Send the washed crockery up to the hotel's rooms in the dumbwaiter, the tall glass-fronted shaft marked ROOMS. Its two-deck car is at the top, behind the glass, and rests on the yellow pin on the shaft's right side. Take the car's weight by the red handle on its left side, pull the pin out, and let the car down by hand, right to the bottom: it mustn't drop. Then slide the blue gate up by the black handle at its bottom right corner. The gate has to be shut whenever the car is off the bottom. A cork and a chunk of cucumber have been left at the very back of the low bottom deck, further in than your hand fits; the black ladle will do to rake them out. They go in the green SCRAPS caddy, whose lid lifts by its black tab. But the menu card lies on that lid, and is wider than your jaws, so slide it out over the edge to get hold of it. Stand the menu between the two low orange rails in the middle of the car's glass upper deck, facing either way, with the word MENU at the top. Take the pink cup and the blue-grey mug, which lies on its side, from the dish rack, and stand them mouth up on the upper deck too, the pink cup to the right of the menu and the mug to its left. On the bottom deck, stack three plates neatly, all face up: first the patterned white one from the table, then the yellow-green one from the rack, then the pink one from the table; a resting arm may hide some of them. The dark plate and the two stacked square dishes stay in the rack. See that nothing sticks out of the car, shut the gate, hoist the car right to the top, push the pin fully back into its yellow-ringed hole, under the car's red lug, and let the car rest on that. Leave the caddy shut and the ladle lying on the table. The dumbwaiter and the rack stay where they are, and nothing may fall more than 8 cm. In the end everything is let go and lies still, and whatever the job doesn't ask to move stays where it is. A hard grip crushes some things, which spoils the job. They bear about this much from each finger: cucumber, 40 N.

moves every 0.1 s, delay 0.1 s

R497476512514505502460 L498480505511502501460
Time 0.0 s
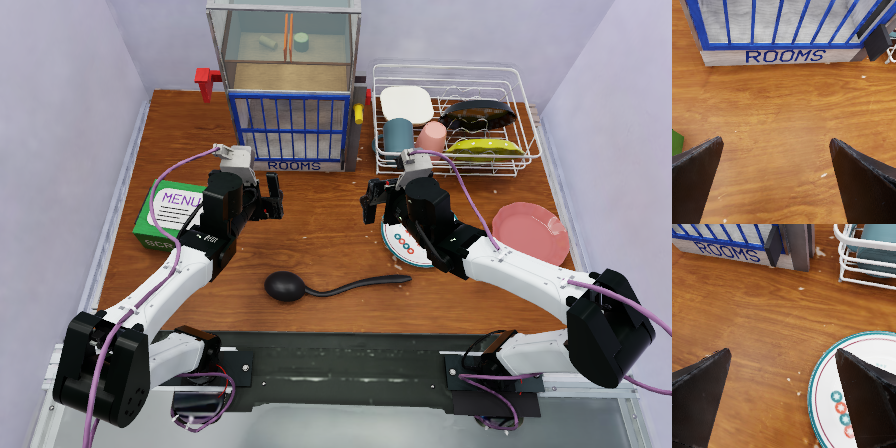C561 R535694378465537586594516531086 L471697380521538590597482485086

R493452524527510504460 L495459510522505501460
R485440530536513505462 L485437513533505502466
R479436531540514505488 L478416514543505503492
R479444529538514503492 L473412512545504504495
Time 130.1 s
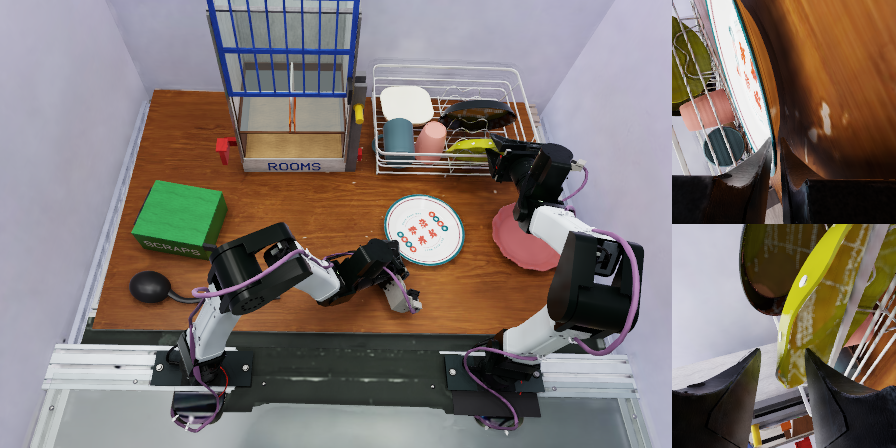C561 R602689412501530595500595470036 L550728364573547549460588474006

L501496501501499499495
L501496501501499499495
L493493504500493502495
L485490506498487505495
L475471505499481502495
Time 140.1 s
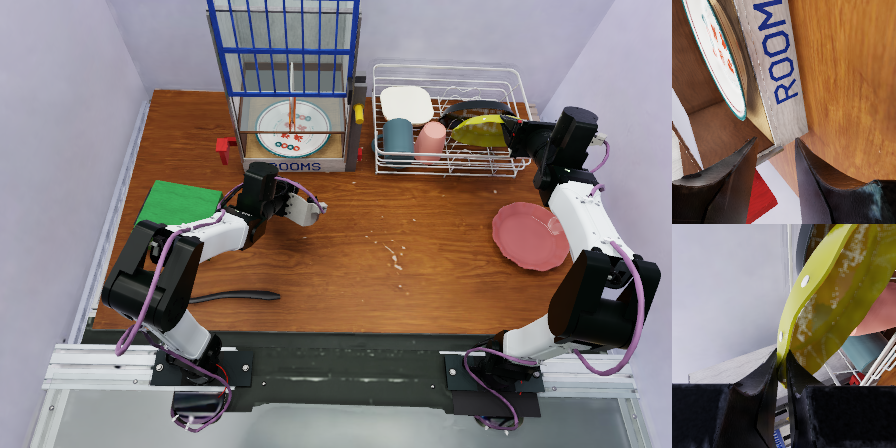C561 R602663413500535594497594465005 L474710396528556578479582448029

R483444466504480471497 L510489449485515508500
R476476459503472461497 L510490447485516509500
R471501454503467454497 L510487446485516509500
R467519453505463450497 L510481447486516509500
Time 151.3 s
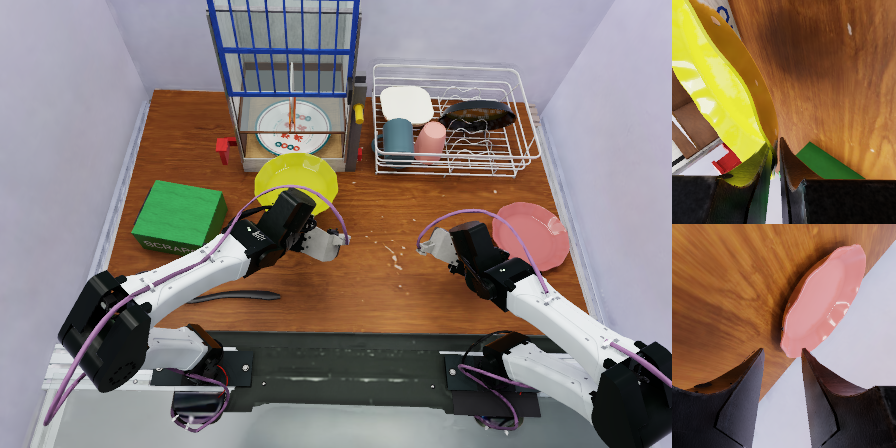C561 R602716351534571562534429562030 L482705370519572567480570431005

R533502500511524492500 L495510509501495499496
R518498501509515495500 L497508504501497499496
R509494503508508498500 L498506501
R506494503507506499500 L498505501
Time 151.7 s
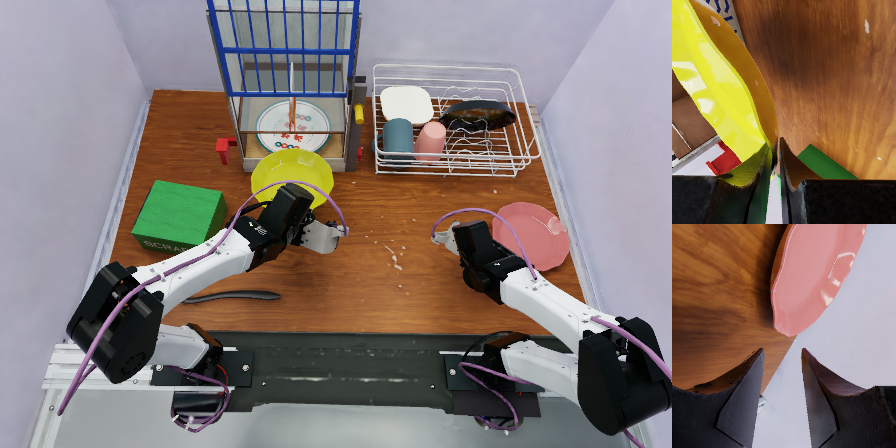C561 R611718351552564557540423549030 L481707373517571569483571431005

R505495502505505499500 L497506500
R505496501505505498500 L497506499
R505497500504504498500 L497506499
R503498500503503499500 L497505499
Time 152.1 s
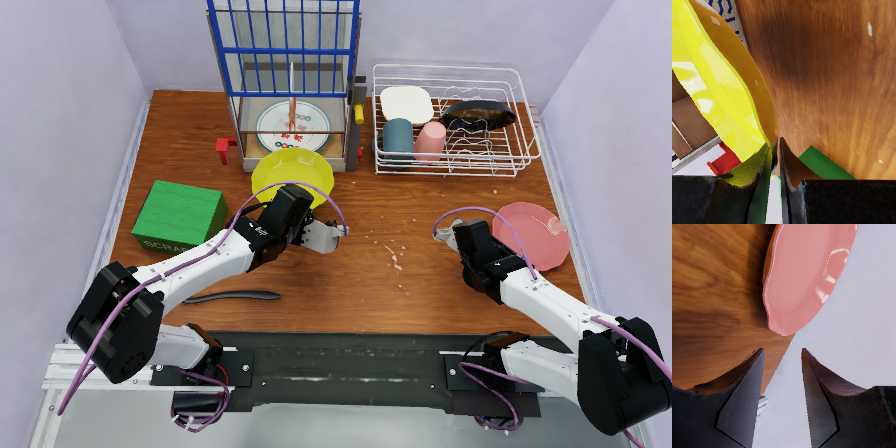C561 R612717351554561558541421545030 L481707373517570569483571432005

R502500499 L498503500
hold
hold
hold
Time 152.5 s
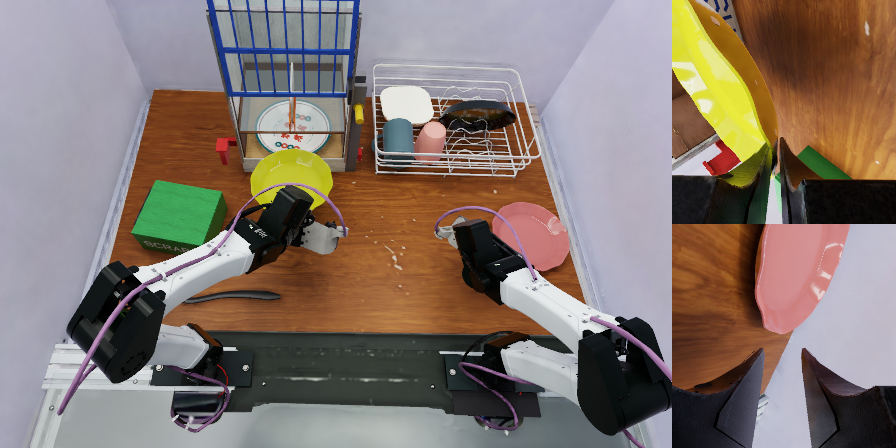C561 R612716351555559559542420542030 L481708373517570569484571432005

hold
R501506498497500500506 L501501503
R503511496495500500506 L502501506499499499496
R502511496496500500505 L503500506
R500507498 L503497505
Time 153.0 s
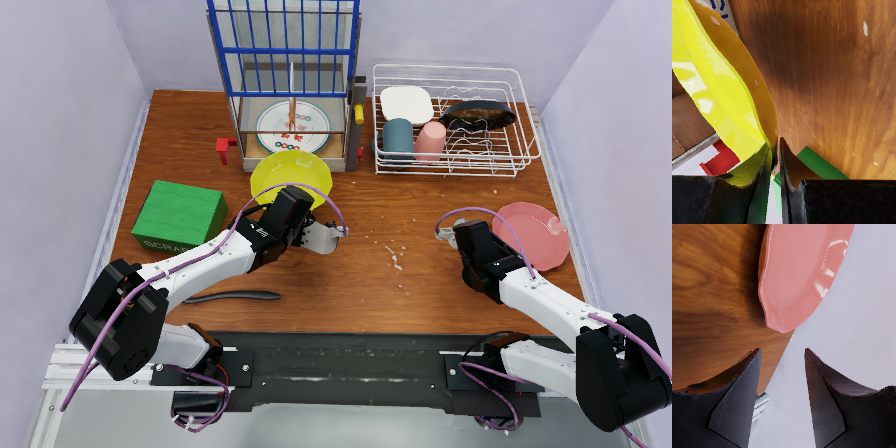C561 R613718350556560556541420544035 L480710373515571569484570431005

R498503501 L505492504
R497500503 L505491504502501498496
R497501502 L505490504502501498496
R497501502 L504490504502501498496
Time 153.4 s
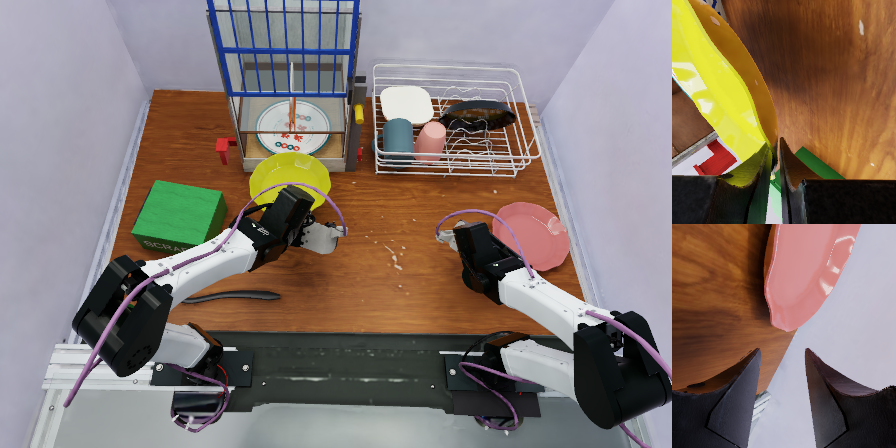C561 R613719350557561556541421544036 L480711373515572568485569430005

R495502507503498502500 L504491504502501498496
R493503513507497503500 L504491504
R494511513506497503500 L504491510503502500496
R495517510504497502500 L502492517503502501496
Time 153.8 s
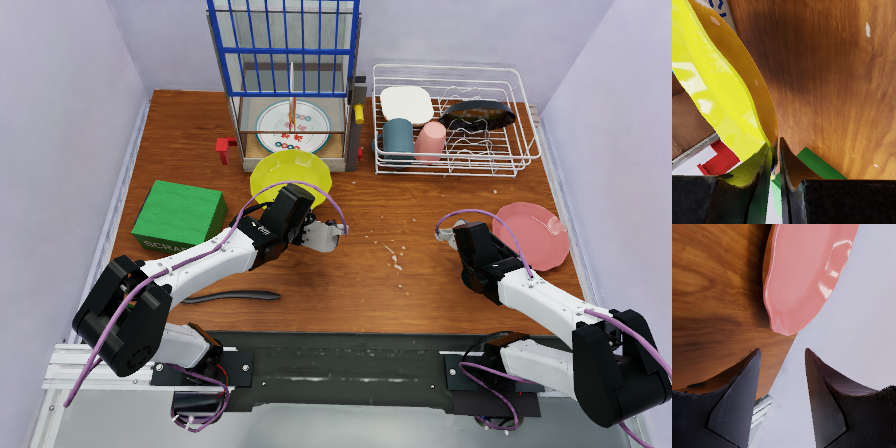C561 R613720351556559558542420542036 L481709374515571569485570431005

R497519508501497501500 L501495526503502503496
R499518507 L501501532501502504496
R500513509 L501503537500502504496
R501510511501497501500 L502503540499503503496
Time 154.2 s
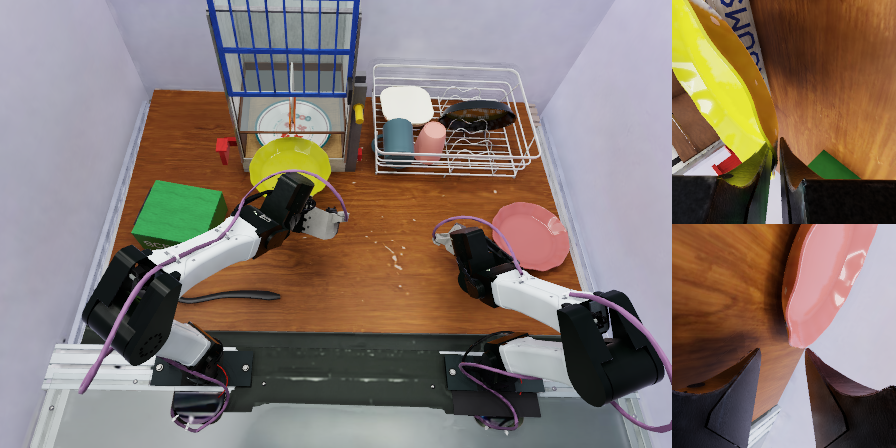C561 R613727352556559558542420542036 L480708384512570571485572432005

R502508512501497500500 L501500545500503502496
R503507511500497500500 L501499547499503501496
R504505512500497500500 L502500548499503501496
R505501513500496501500 L502500547499504501496
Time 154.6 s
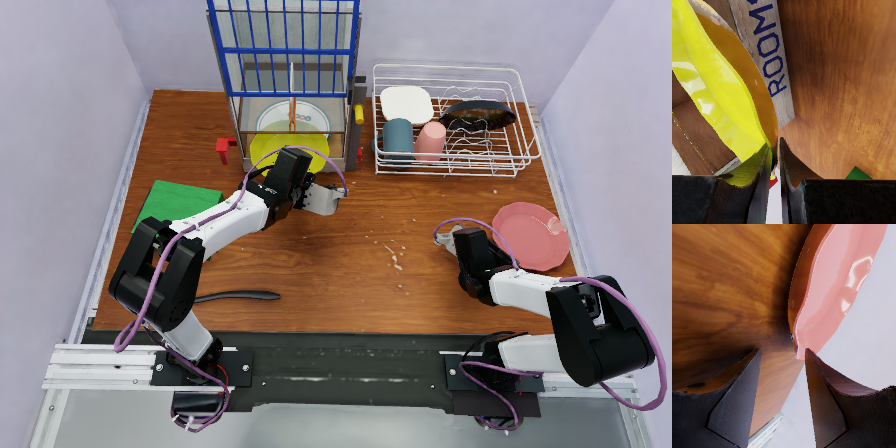C561 R615729354556559558542419542036 L479707397511570571485572432005

R506501513499496501500 L502504542498504502496
R506501513498496501500 L501508537497504502496
R505500513498496501500 L502511532496504502496
R505499513498497501500 L501513528495503502496
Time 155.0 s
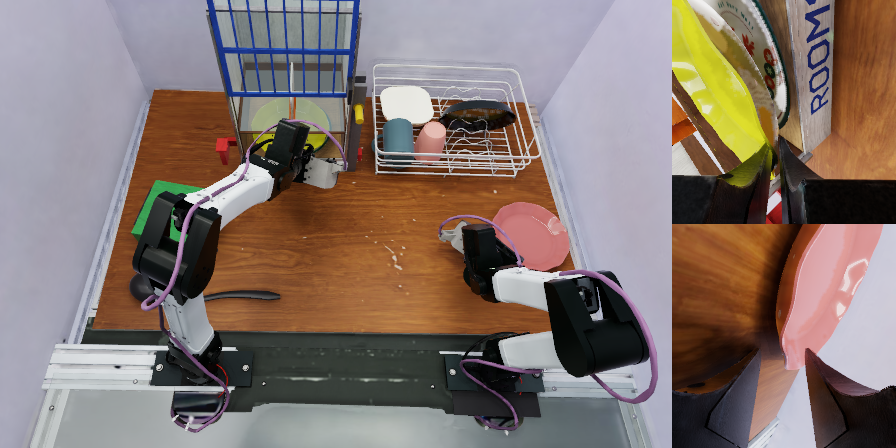C561 R618729356557558558541419541036 L479705413511568572486573433005

R504498513499497501500 L501515521495503502496
R502498513499497502500 L501515515495503502496
R499498512499497502500 L501516508495503501496
R497498511499497502500 L502515505495503501496
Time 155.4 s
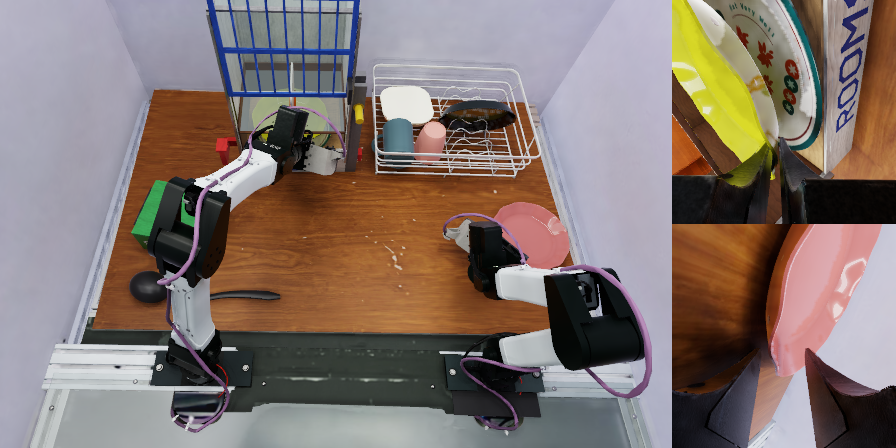C561 R621729357558559557541419542036 L478707421510569572486572433005

R496498510499497502500 L502512501496503501496
R495498509500497502500 L502510499496503501496
R495498509500497502500 L502509497496503501496
R495498509500497502500 L502509497496502501496
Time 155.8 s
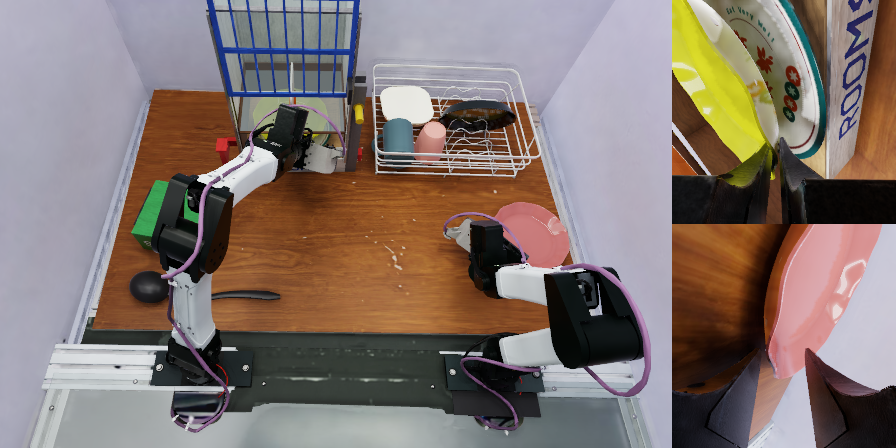C561 R621729357557559557541419542036 L478708423511570571485572432005

R496498508500497502500 L502509497496502501496
R497498506 L501509496496502501496
R499498502 L501509496497502501496
L501506497
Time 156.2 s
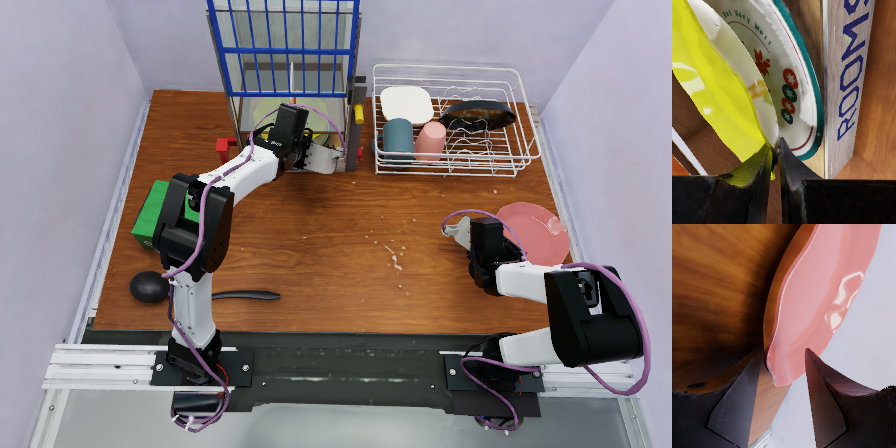C561 R620729360554560559542420543036 L479709422511571569484570431005

R501498499 L500504498
R501498500 L500504498
R501498500 L499503498
R501498500 L499503498
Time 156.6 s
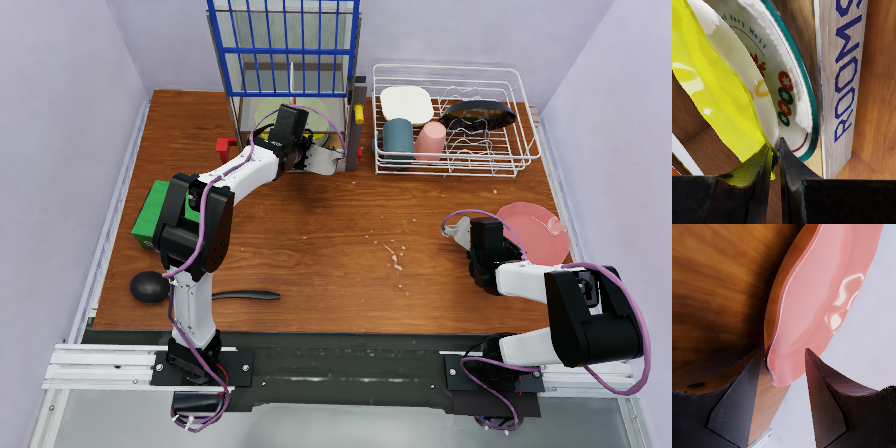C561 R620729360554561558542421544036 L479710422512571569484570431005

R501498500 L499503498
R501498500 L499503498
L499503498
R501498500 L499503498
L499503499
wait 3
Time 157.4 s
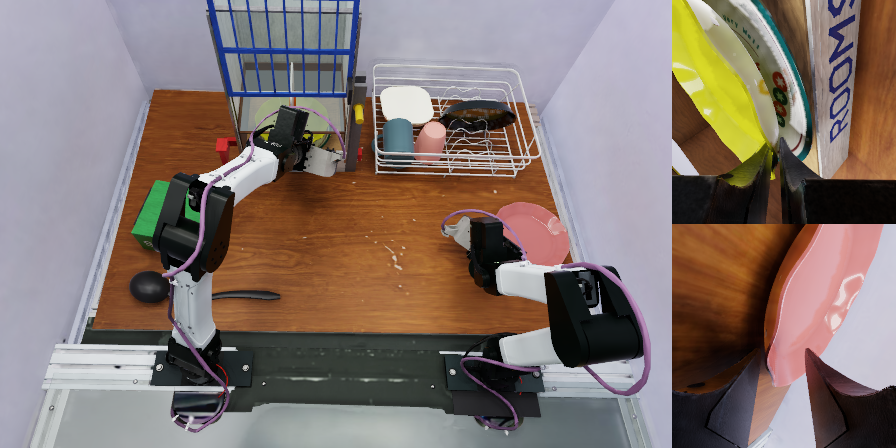C561 R620729360554561558542420544036 L479710422512572569483569430005

hold
hold
hold
hold
hold
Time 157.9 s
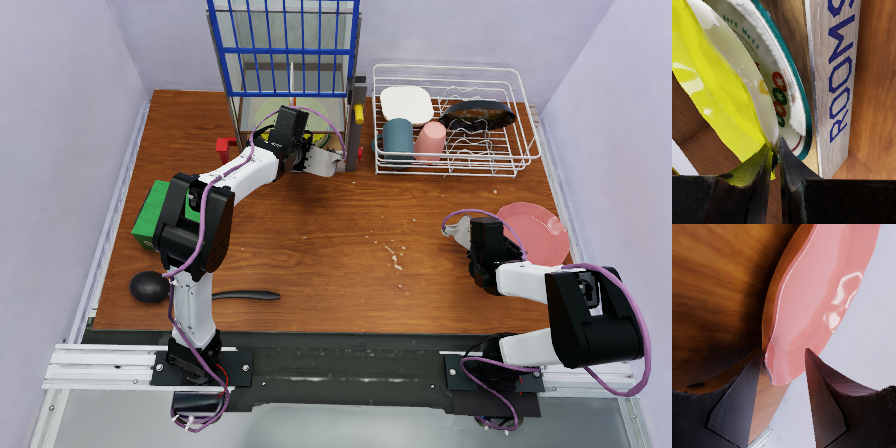C561 R620728360555560558542420544036 L479711422512572569483569430005

R500500500500500500464 L500499500500500500514
R500500500500500500464 L500499501500500500509
R500500500500500500477 L500499500500500500508
hold
